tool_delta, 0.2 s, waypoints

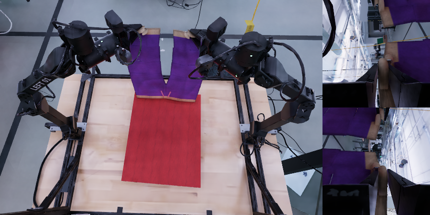R 91 451 440, -69 3 72, -4 -100 0, 12. L -76 453 461, 79 4 62, -4 100 -2, 12. Camera 1020, -1 92 40, 100 1 0

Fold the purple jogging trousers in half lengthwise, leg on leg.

R506497493501500502488 L506502494499500499488
